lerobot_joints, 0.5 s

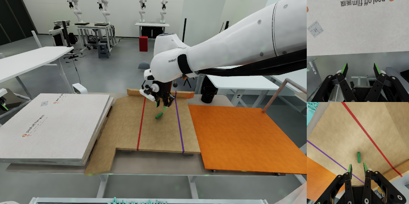R joints 27 6 11 -113 -3 119 -98, 451 -53 135, -1 0 -100, 64 77 0, 45. L joints -40 4 84 -124 -9 121 144, 391 754 103, 0 -10 -99, -100 4 0, 82. Camera -72 8 576, 79 -3 -62, -1 -100 3
{"right_j1.pos": 27.4, "right_j2.pos": 6.3, "right_j3.pos": 11.4, "right_j4.pos": -112.9, "right_j5.pos": -2.8, "right_j6.pos": 118.6, "right_j7.pos": -97.8, "right_grip.pos": 55, "left_j1.pos": -40.5, "left_j2.pos": 3.7, "left_j3.pos": 83.9, "left_j4.pos": -124.1, "left_j5.pos": -9.3, "left_j6.pos": 120.8, "left_j7.pos": 143.5, "left_grip.pos": 100}

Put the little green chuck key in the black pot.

{"right_j1.pos": 27.6, "right_j2.pos": 7.9, "right_j3.pos": 11.6, "right_j4.pos": -112.0, "right_j5.pos": -3.4, "right_j6.pos": 119.1, "right_j7.pos": -97.6, "right_grip.pos": 54, "left_j1.pos": -40.5, "left_j2.pos": 3.7, "left_j3.pos": 83.9, "left_j4.pos": -124.1, "left_j5.pos": -9.3, "left_j6.pos": 120.8, "left_j7.pos": 143.5, "left_grip.pos": 100}
